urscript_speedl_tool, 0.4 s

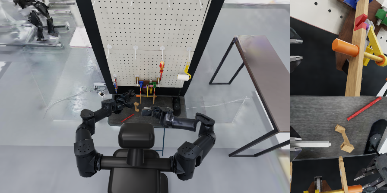R 62 1167 655, -27 71 65, 7 -65 75, 11. L -105 1156 817, 60 13 79, 24 91 -33, 23. Camera 1369, 0 83 55, 100 -1 0

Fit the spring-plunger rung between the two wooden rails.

speedl(in_tool([0.064, 0.067, 0.029, -0.44, 0.15, -0.23]), a=5) # right
rq_move(255) # right
speedl(in_tool([-0.001, -0.001, -0.001, 0.00, 0.00, 0.00]), a=5) # left
rq_move(202) # left
